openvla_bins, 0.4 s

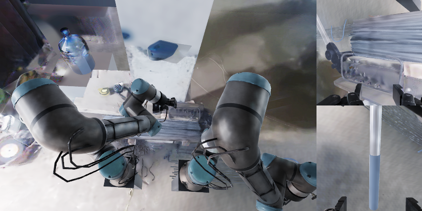R 593 456 798, 16 71 68, 87 -43 24, 87. L 77 10 1001, 54 32 78, -84 19 51, 51. Camera 999, 1 -49 -87

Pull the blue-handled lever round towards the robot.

128 128 129 128 128 128 255 128 128 128 128 128 127 255
